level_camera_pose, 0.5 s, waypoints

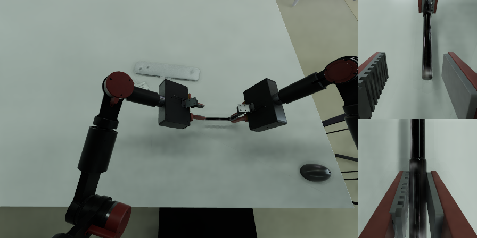R 209 510 204, -43 90 0, 1 0 100, 12. L 78 478 216, 83 56 3, 4 0 -100, 39. Camera 561, 0 93 37, 100 0 0
R552627301457590500501500600012 L519619304583556503504500400039

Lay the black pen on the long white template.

R551628301457590500501500600000 L527621301587550500500500400039
